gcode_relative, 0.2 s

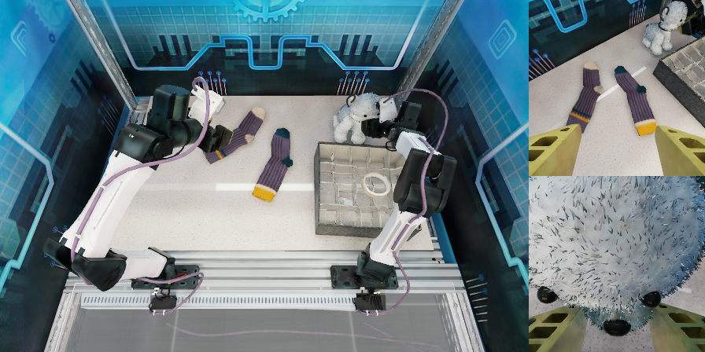R 518 -389 137, 79 20 -59, 23 -97 -2, 47. L 310 122 368, 64 -47 -60, -61 -79 -2, 60. Camera -174 3 956, 50 0 -87, 0 -100 0

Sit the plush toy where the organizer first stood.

T1 G91 G1 X0.3 Y-1.1 Z3.2 A0.0 B-0.6 C-0.4 S85.5
T2 G91 G1 X0.0 Y0.0 Z0.0 A0.0 B0.0 C0.0 S60.4
